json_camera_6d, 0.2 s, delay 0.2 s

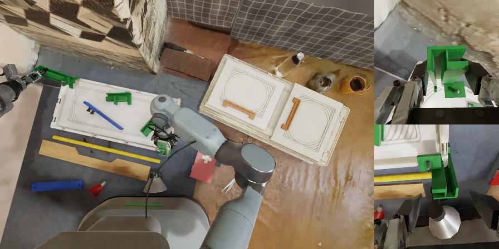R -107 105 978, -8 55 83, 98 22 -5, 69. L -655 -241 944, 17 -61 78, 90 -23 -37, 45. Camera 1137, -2 -9 -100
{"right": {"position": [-0.107, 0.105, 0.978], "rotation": [0.207, -0.805, 0.557, 0.975, 0.216, -0.051], "gripper": 0.069}, "left": {"position": [-0.655, -0.241, 0.944], "rotation": [-0.408, -0.761, -0.504, 0.898, -0.233, -0.373], "gripper": 0.045}}

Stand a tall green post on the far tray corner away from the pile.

{"right": {"position": [-0.107, 0.105, 0.978], "rotation": [0.208, -0.805, 0.556, 0.975, 0.217, -0.052], "gripper": 0.069}, "left": {"position": [-0.657, -0.263, 0.945], "rotation": [-0.130, -0.791, -0.598, 0.978, -0.004, -0.207], "gripper": 0.000}}
